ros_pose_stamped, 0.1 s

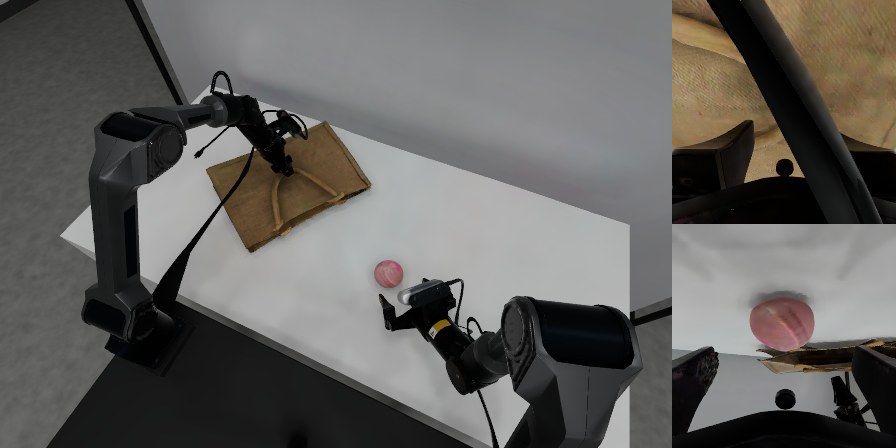R 298 -112 75, 57 60 -56, -71 70 2, 99. L 488 295 94, 26 -19 -95, 56 83 -1, 47. Camera 12 -77 779, 46 21 -86, 42 -91 0
right_pose: {position: {x: 0.2976, y: -0.1120, z: 0.0753}, orientation: {x: -0.336, y: 0.816, z: 0.190, w: 0.430}}
right_gripper: {position: 0.0994}
left_pose: {position: {x: 0.4884, y: 0.2948, z: 0.0941}, orientation: {x: 0.287, y: 0.945, z: -0.052, w: 0.152}}
left_gripper: {position: 0.0473}

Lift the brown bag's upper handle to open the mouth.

right_pose: {position: {x: 0.3181, y: -0.0952, z: 0.0543}, orientation: {x: -0.336, y: 0.815, z: 0.188, w: 0.433}}
left_pose: {position: {x: 0.4929, y: 0.2968, z: 0.0753}, orientation: {x: 0.287, y: 0.944, z: -0.052, w: 0.152}}
left_gripper: {position: 0.0459}
